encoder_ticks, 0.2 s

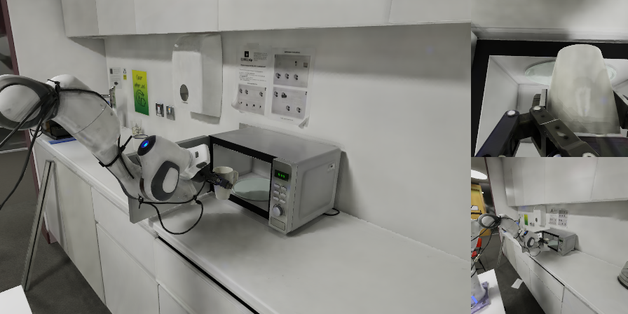R joints 10 22 -13 -120 -14 199 16, 762 12 131, 83 1 -56, -2 100 -1, 67. Camera 89 -783 571, 64 70 -31, 74 -67 2
2164,2301,1902,679,1892,4310,2230,67

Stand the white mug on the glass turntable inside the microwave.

2141,2338,1925,730,1886,4299,2243,27
